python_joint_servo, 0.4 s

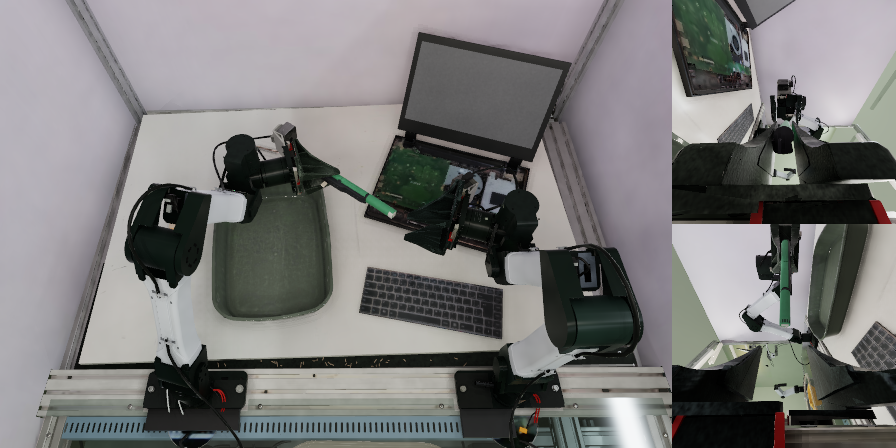R joints 2 88 25 63 -70 91, 267 -124 198, 30 95 0, -2 0 -100, 74. L joints -15 118 62 52 61 -89, 398 31 191, 25 -97 -1, 3 -1 100, 22. Camera -181 -3 958, 51 3 -86, 0 -100 -3
right.servo_j([0.032, 1.543, 0.437, 1.093, -1.226, 1.585])
right.gripper.move(0.074)
left.servo_j([-0.259, 2.053, 1.085, 0.913, 1.063, -1.558])
left.gripper.move(0.022)

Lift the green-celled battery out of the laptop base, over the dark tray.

right.servo_j([0.213, 1.717, 0.589, 1.123, -1.027, 1.658])
right.gripper.move(0.063)
left.gripper.move(0.000)
